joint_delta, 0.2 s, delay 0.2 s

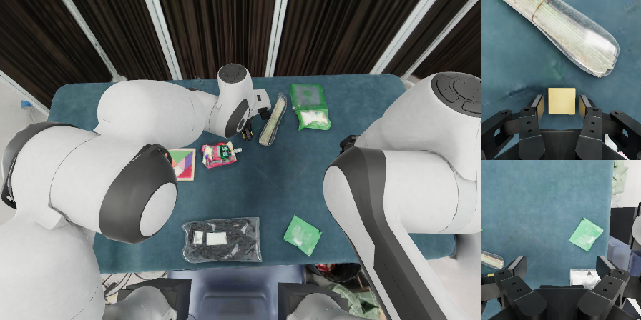R joints 1 -41 0 -154 1 113 44, 328 -239 300, 0 1 -100, -100 -4 0, 85. L joints -14 38 -10 -108 1 151 6, 591 -24 21, 4 -13 -99, -96 -28 0, 44. Camera 160 -13 851, 36 1 -93, 4 -100 1

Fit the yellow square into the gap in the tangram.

L501495500496499500501456
